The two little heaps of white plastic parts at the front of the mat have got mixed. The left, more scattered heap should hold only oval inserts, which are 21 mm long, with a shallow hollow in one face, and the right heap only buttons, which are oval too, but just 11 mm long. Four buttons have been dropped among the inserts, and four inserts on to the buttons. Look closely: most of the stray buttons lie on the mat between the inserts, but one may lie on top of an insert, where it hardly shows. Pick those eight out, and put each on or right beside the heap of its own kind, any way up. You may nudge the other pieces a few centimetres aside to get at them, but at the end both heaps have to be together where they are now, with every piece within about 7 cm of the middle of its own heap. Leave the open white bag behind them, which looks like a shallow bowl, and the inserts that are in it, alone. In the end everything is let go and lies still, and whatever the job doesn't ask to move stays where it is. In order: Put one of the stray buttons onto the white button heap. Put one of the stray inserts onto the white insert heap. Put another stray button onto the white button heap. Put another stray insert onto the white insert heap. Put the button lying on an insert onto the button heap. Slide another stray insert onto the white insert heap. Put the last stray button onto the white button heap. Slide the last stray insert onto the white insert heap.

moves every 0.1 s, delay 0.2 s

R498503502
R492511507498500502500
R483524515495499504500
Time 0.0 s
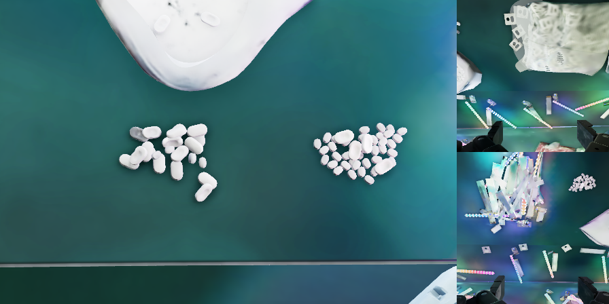C574 R598595320499589546400499500088 L418595321500588547400501500087

R470540523491498506500
R454558530487498508500
R436574534483497508500
R418589533480497507500
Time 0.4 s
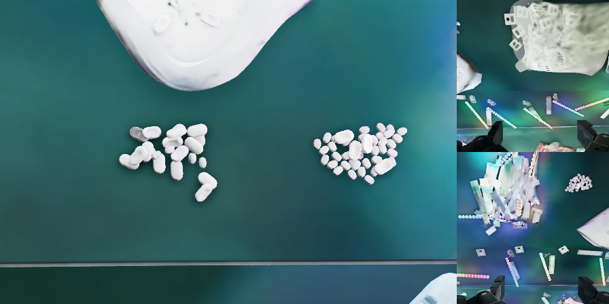C574 R595600323496590543400496499088 L418595321500588547400501500087

R431573525484498504500
R418582518483498502500
R407590509482498499500
R424573504486498499500
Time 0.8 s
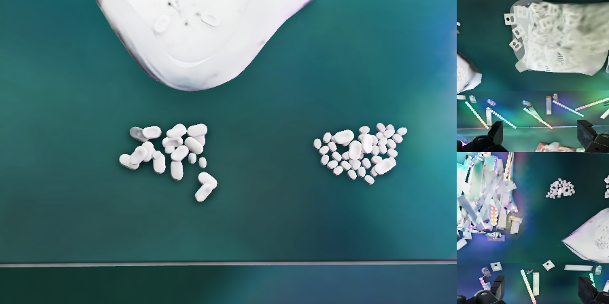C574 R579618331489595530401489498088 L418595321500588547400501500087

R412582495485498497500
R405588483485498495500
R424570484488498495500
R419575474488498493500
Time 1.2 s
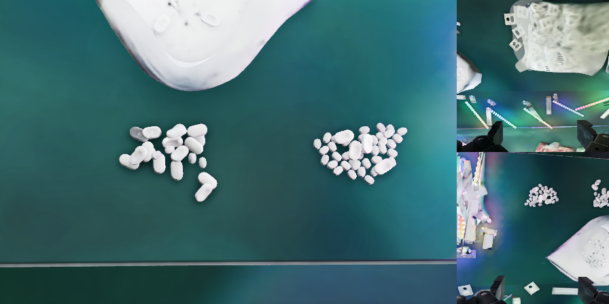C574 R557640334489598515401489498088 L418595321500588547400501500087

R421575466489498492500
R423575461491498491500
R432568460492498491500
R448553466495498493500
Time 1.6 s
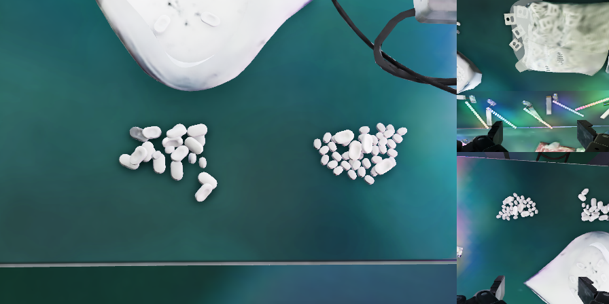C574 R539655329493600506400493497088 L418595321500588547400501500087

R466535476496498495500
R481521485498499497500
R490511492
R495506496
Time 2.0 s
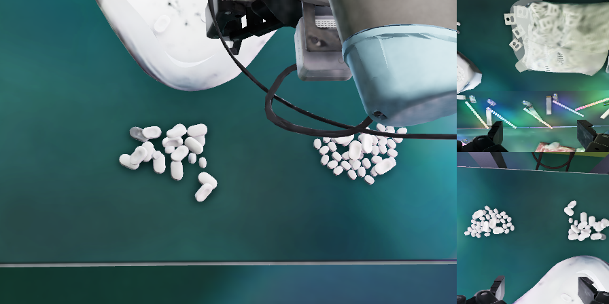C574 R525670321499600500400499495088 L418595321500588547400501500087

R498503498
R499502499
hold
hold
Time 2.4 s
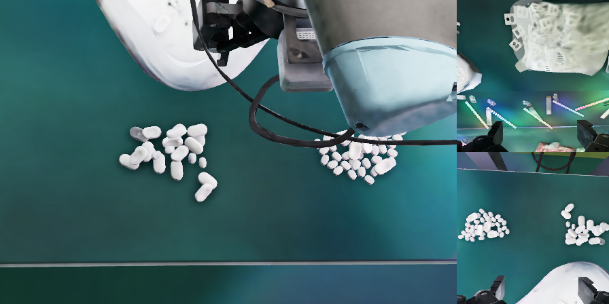C574 R523671320500600500400500495088 L418595321500588547400501500087

hold
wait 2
R498504497498497499460
R495508493496495499460
R493512489494492498460
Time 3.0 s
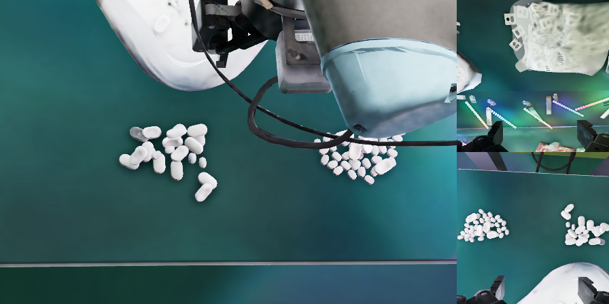C574 R523671320500600500400500495088 L418595321500588547400501500087

R491513487493491498490
R490513487493490498460
R490514487493490498471
R489515487493489497485
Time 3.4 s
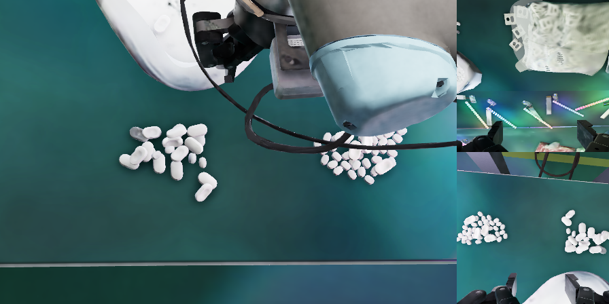C574 R522674317502600495401501489048 L418595321500588547400501500087

R489515486492489497485
R489516486492489497493
R490515487492490497500
R490515486492490498500
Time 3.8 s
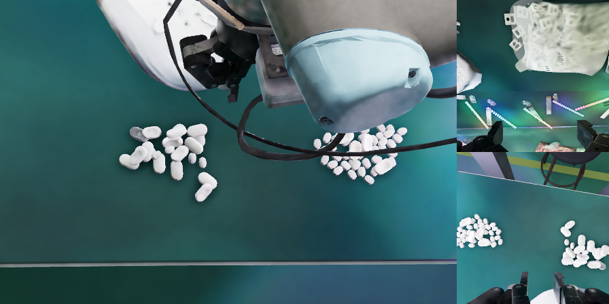C574 R519678314504599489402502480033 L418595321500588547400501500087

R490515486492490498500
R490515486492489498500
R489515486493489498500
R490515487493490497500
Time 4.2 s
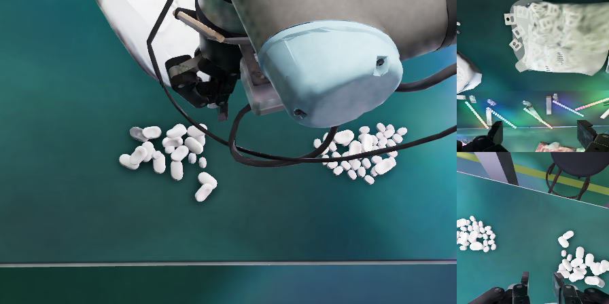C574 R517682311507598483404502472033 L418595321500588547400501500087

R492511490495492498500
R493510491495493498500
R493509492495493498500
R493509492495493498500
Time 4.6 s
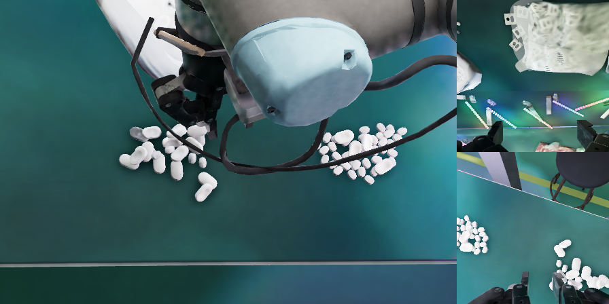C574 R515685308510597478406502465033 L418595321500588547400501500087

R493509492495493498500
R494508492496494499500
R494508493496494499500
R495507494496495499500
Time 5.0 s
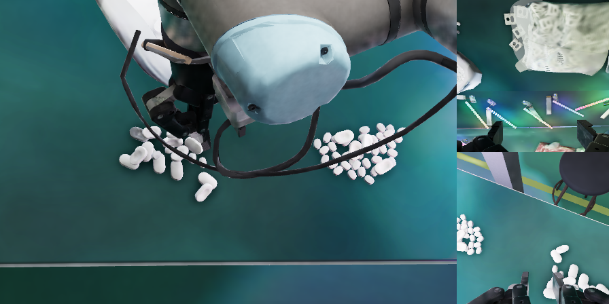C574 R513688306513596475409502459033 L418595321500588547400501500087

R495506494497495499500
R495506495497496499500
R496505495497496499500
R497504497498497499500
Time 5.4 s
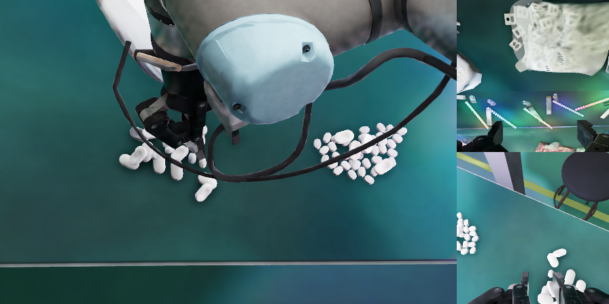C574 R512689304515595472410501456033 L418595321500588547400501500087

R497503497498497499500
R497501497498497499500
R497501497498497500500
R497500497
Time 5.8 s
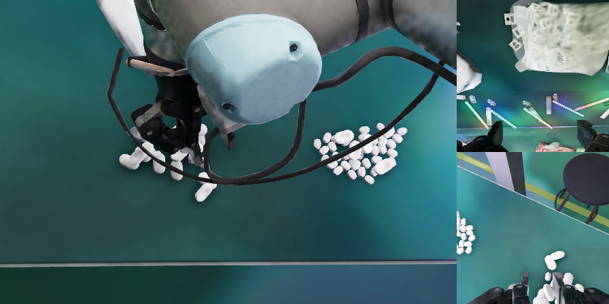C574 R511690303516594471411501454033 L418595321500588547400501500087

R497500497
R497500497499498500500
R497500497
R497500497499498499500
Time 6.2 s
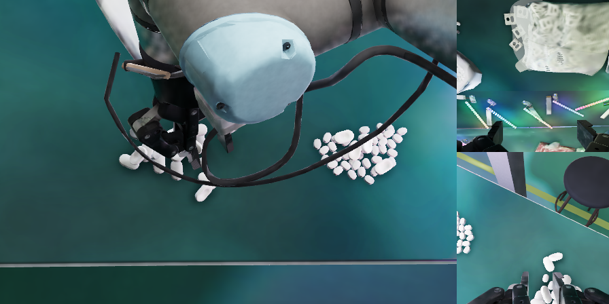C574 R510691302517594470412501452033 L418595321500588547400501500087

R497500497498498499500
R497500497
R497501497
R498501498499498500500
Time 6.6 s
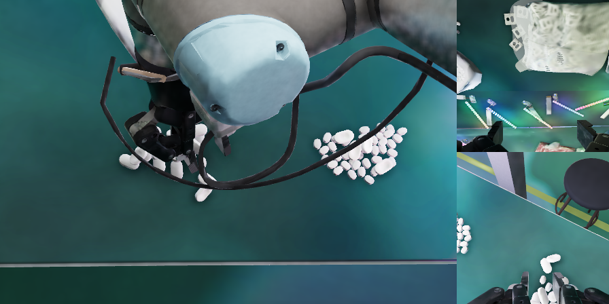C574 R510691302518593469413500451033 L418595321500588547400501500087

R498502498
R498502498499498500500
R498501499
hold
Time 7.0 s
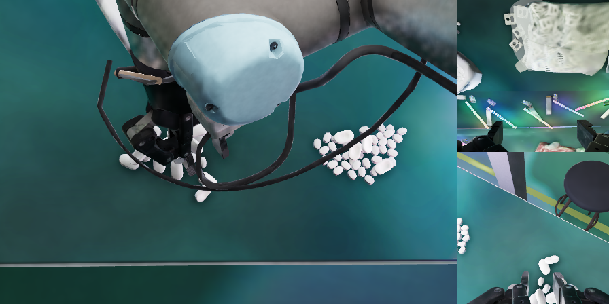C574 R509691301519593468414500450033 L418595321500588547400501500087

hold
hold
hold
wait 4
R501501500500498500490
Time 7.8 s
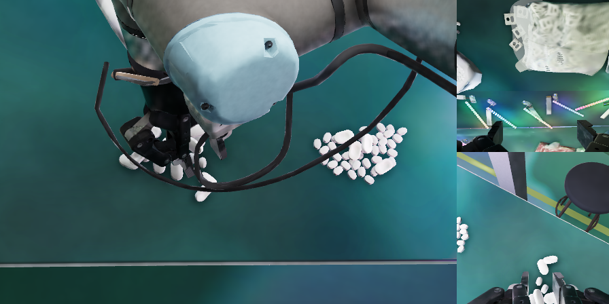C574 R509691301519593468414500449033 L418595321500588547400501500087

R501502499500497500490
R502503499500496500490
R502504499500495500490
R502504499500495500500
R502504499499496500500
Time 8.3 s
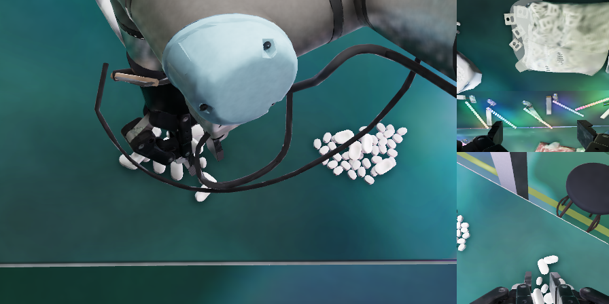C574 R509692301520593469415500447024 L418595321500588547400501500087

R502504498
R502505498
R501505498
R501504498
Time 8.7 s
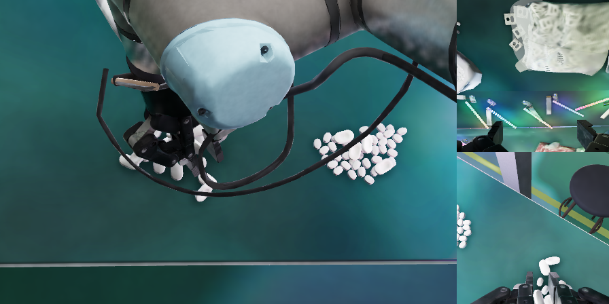C574 R509692301521593469417500444022 L418595321500588547400501500087

R501503499
R501503499
R501503499
R501503499
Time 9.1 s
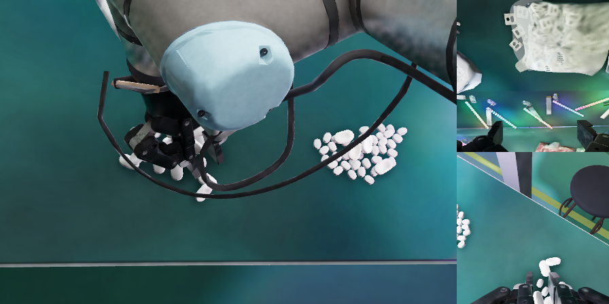C574 R509693300521593469418499443022 L418595321500588547400501500087

R501502499
R501502499
R501502499
R501502499
R501502499
hold
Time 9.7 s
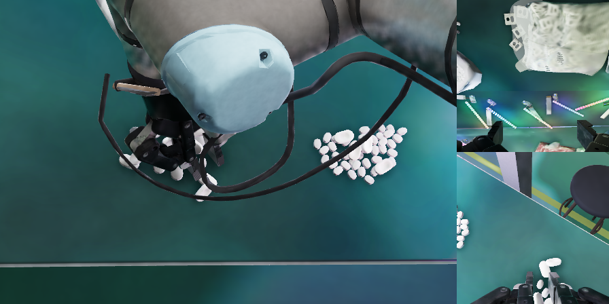C574 R510694300521593469418499443022 L418595321500588547400501500087

hold
R500501500
R500501500
hold
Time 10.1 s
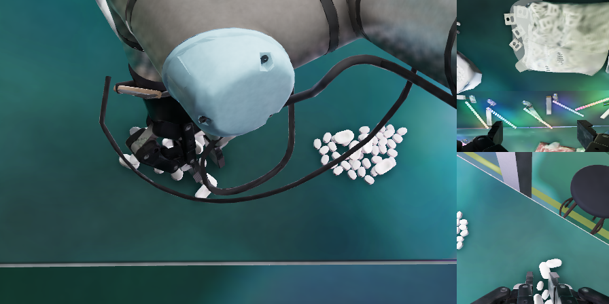C574 R510695300521593469418499443022 L418595321500588547400501500087

R500501500
hold
R500501500500500500478
R500500500500500500478
R500500500500500500478
R501500500
R501500500500500500489
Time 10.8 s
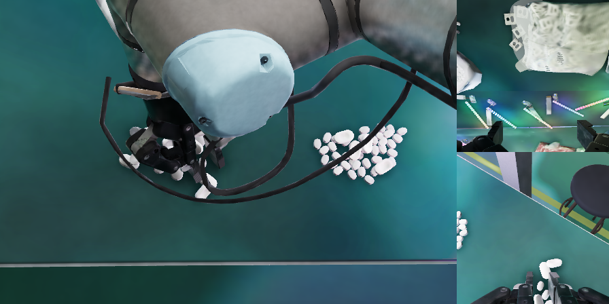C574 R510695300521593469417499444012 L418595321500588547400501500087

R501500500500500500493
R500500500501500500493
R500500500501500500493
hold
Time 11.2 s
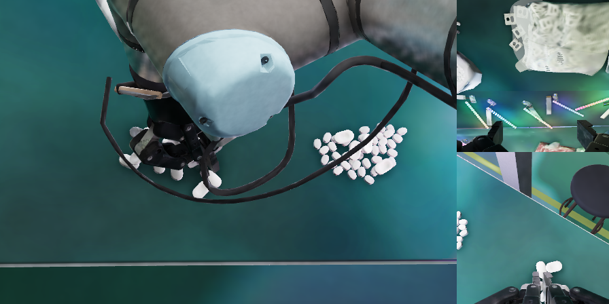C574 R510695300521593468417499444007 L418595321500588547400501500087

hold
hold
hold
hold
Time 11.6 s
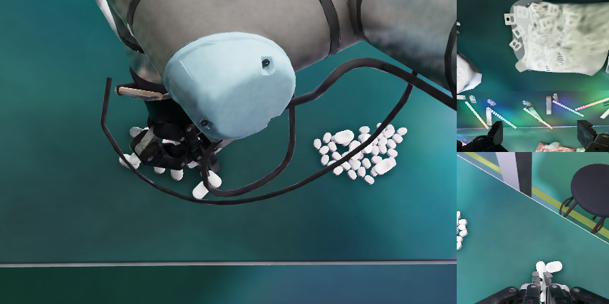C574 R510695300521593469417500444007 L418595321500588547400501500087

R499493501
R498486502
R501483502501505499493
R502481503502510499493
R508485502504516499493
R513489501506521499493
R514493499506520499493
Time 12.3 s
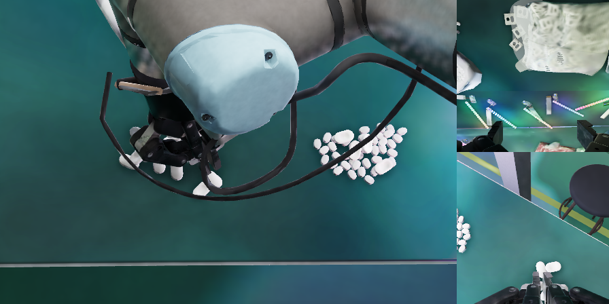C574 R510692300520593469415501448007 L418595321500588547400501500087

R517496498506522500493
R519498498506523500493
R518499498506521500493
R519499498506522499493
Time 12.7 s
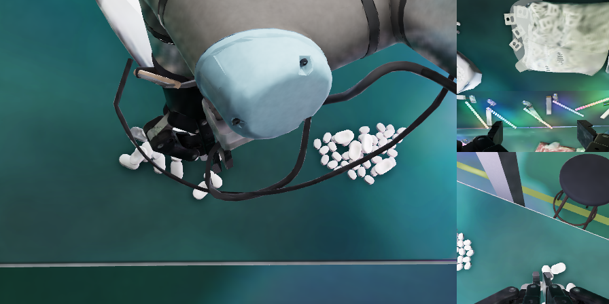C574 R514690300516594470408504461007 L418595321500588547400501500087

R520499498507523499493
R518499498506521499493
R519499498506522499493
R520499498506523499493
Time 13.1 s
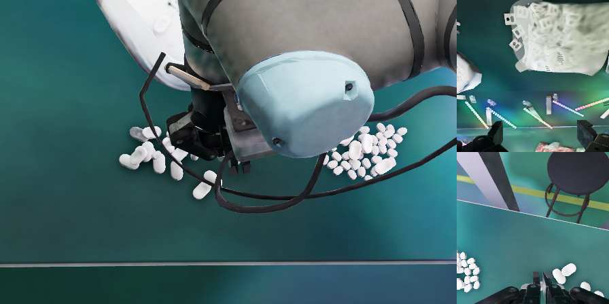C574 R518690299512595472402506479007 L418595321500588547400501500087

R517500498506521500493
R518500498506522500493
R519500498507524500493
R518499498506521499493
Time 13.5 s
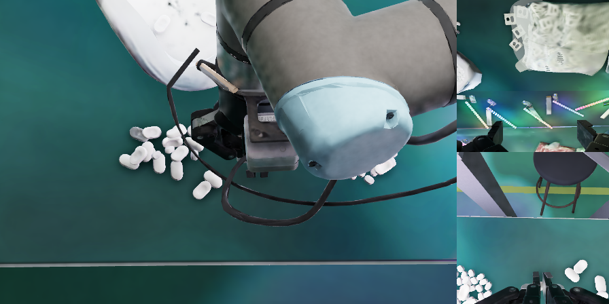C574 R523690298508597475400508498007 L418595321500588547400501500087

R519499498506523499493
R520499498506523499493
R518499498506521499493
R519499498506522499493
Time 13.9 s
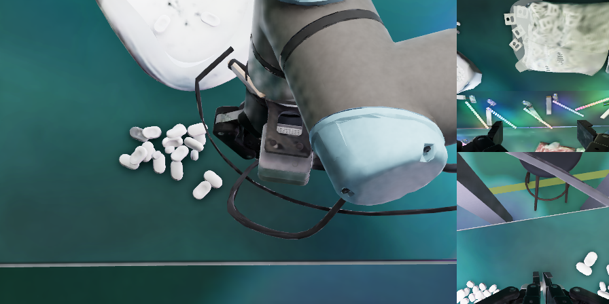C574 R528690298504598479402508519007 L418595321500588547400501500087

R520499498507523499493
R518500498506521499493
R518500498506522500493
R518500498506521500493
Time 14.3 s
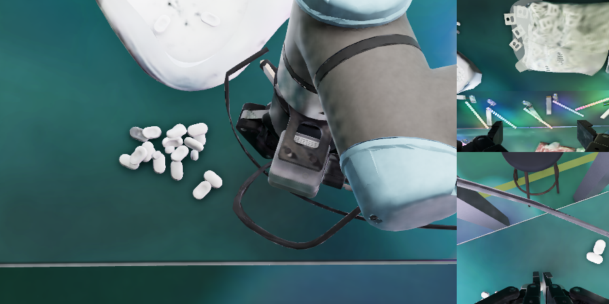C574 R533690297502599484408508537007 L418595321500588547400501500087

R518499498506521500493
R514499499505516500493
R513499499504515499493
R512499499504514499493
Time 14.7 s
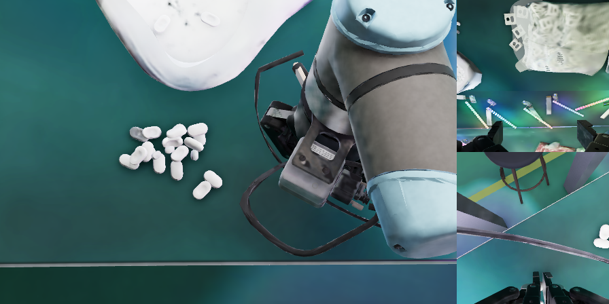C574 R537690296500599488415506553007 L418595321500588547400501500087

R512499499504514499493
R512499499504514499493
R510500499504512500493
R509501500503511500493
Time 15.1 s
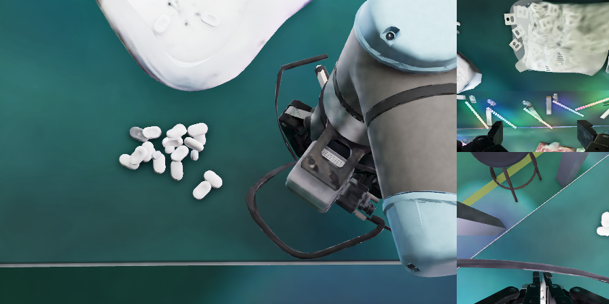C574 R540690296500600491422505563007 L418595321500588547400501500087

R508502500503511500493
R508503500503510500493
R507503500503510500493
R506503500503509500493
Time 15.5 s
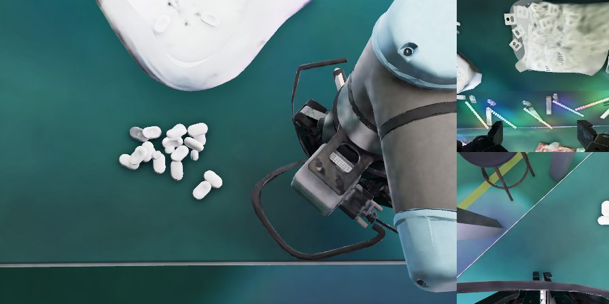C574 R542690296500600494428504569007 L418595321500588547400501500087

R506503500502508500493
R505503500502507500493
R504502500502505500493
R503502500502504500493
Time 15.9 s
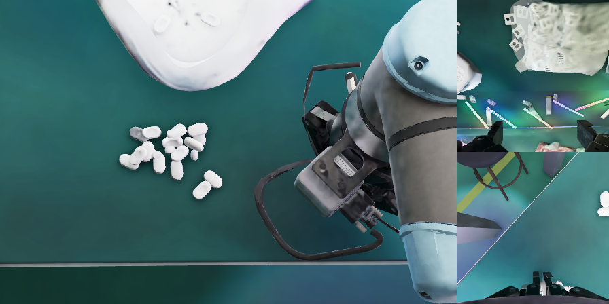C574 R544691295499600496433503574007 L418595321500588547400501500087

R502502500501504500493
R501503500501504500493
R501503501501505499493
R500504501501505499493
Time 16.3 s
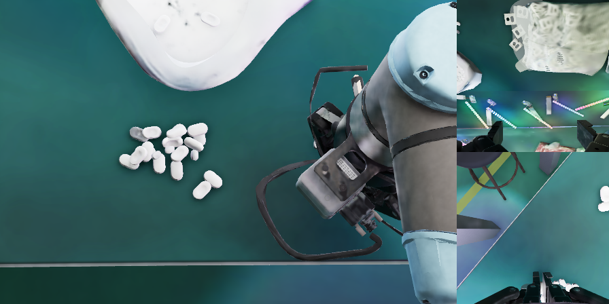C574 R545692295499600497436502577007 L418595321500588547400501500087

R500504500501505499493
R500504500502505500493
R500504500502504500493
R501504500502504500493
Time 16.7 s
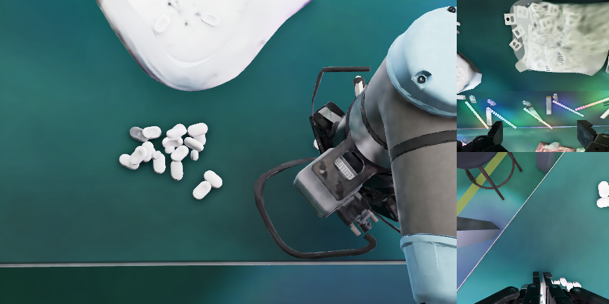C574 R545693295500600498440501580007 L418595321500588547400501500087

R501504500501504500493
R501503500501504500493
R500502500
R500502500
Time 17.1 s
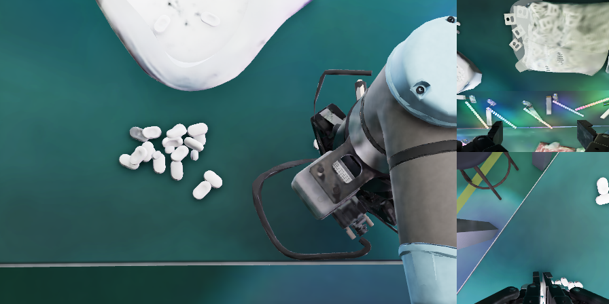C574 R545694295500600500442500582007 L418595321500588547400501500087

R500501500500501500514
R500501500500500500507
R500501500500500500507
R500500500500500500507
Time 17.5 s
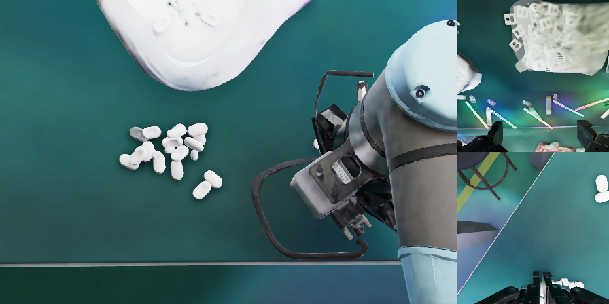C574 R545694295500600500444500583007 L418595321500588547400501500087

hold
hold
hold
hold
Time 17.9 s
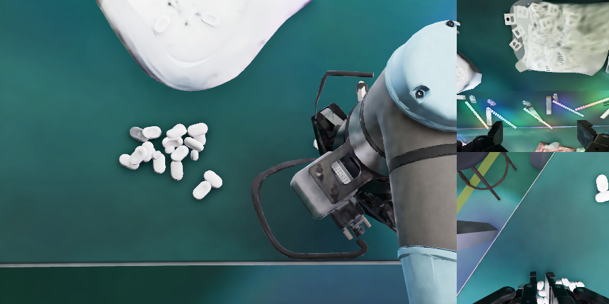C574 R545694295500600500444500583014 L418595321500588547400501500087

hold
R500495500
R500491501
R502488502500500500515
R504487504500500500515
R509490505500500500515
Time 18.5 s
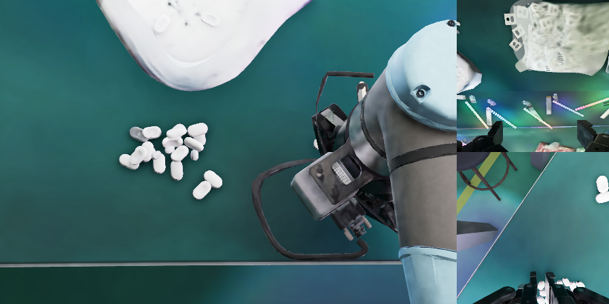C574 R545693295500600500444500583014 L418595321500588547400501500087

R512494507500500500515
R514497507500500500505
R514499508
R514500507
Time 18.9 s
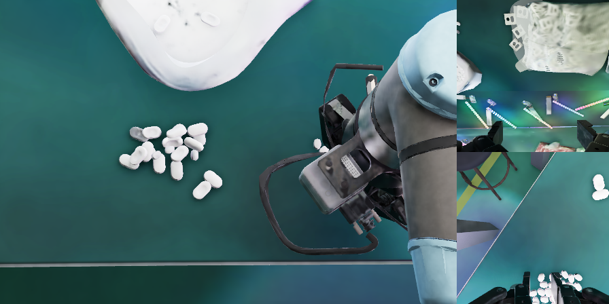C574 R547691296500600499444501583029 L418595321500588547400501500087

R513500507
R512500506
R511500506
R510500505
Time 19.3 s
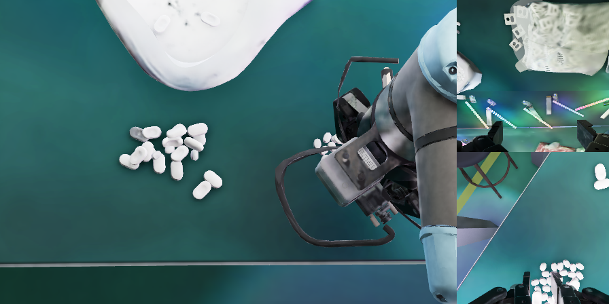C574 R550691297500600499444501583029 L418595321500588547400501500087

R509500504
R508500504
R507500503
R506501503
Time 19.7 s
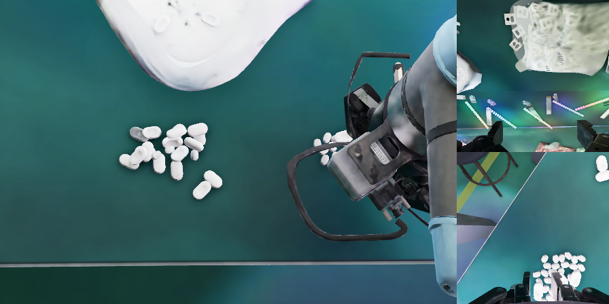C574 R553691299500600499444501583029 L418595321500588547400501500087

R506501503
R505501503
R505501502
R504501502
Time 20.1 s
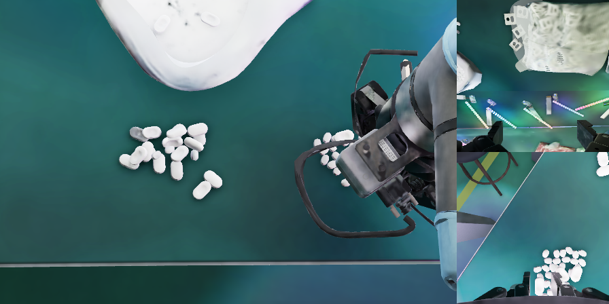C574 R555691299500600500444500583029 L418595321500588547400501500087

R504501502
R504501502
R504501502
R504501502
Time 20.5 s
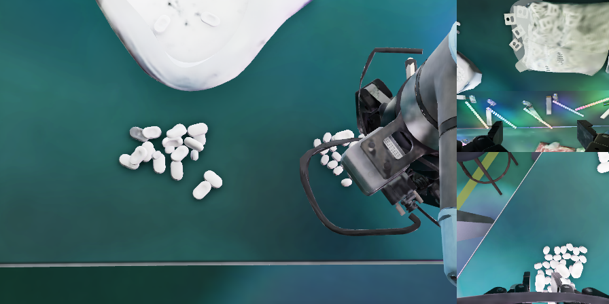C574 R556691300500600500444500583029 L418595321500588547400501500087

R504501502
R504500502
R504500501
R504500501
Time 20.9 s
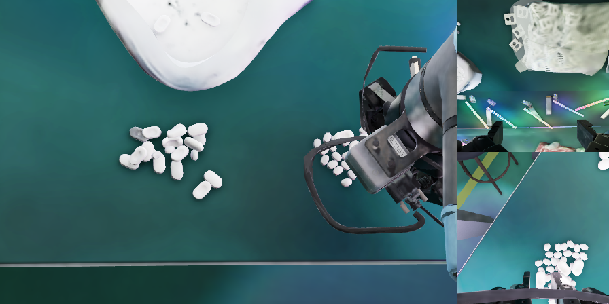C574 R557691300500600499444500583029 L418595321500588547400501500087

R503500501
hold
hold
hold
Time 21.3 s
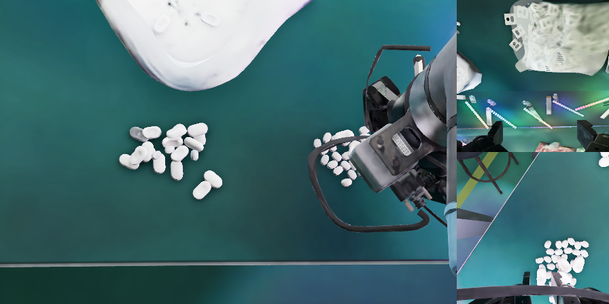C574 R558691300500600499444500583029 L418595321500588547400501500087

hold
R499501500
R498501500
R497501500
R497501501
R497502500501500500490
R498503501501500500490
R499504501501500500490
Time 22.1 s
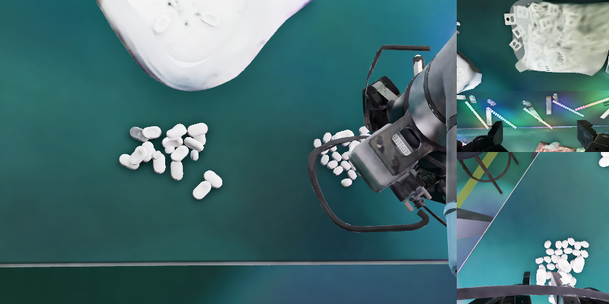C574 R557692300500600499444500583029 L418595321500588547400501500087

R499504500
R499504500
R499504500
R499504500
